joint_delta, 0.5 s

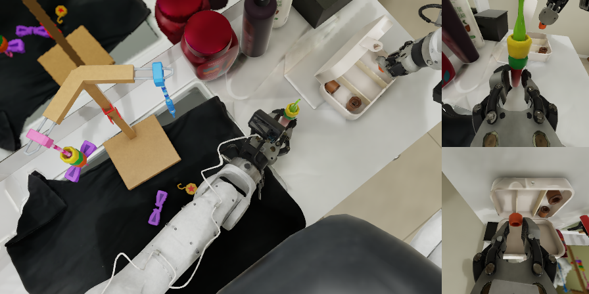R joints -107 46 45 -106 -155 18 3, 291 -542 94, 33 5 -94, -15 99 0, 26. L joints 34 -93 13 -63 34 4 16, 332 -285 62, 26 -95 -18, -96 -27 3, 21. Camera 211 -7 980, 17 -13 -98, -61 -79 0

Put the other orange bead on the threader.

R541546467434493497515474 L500500500500500500500479
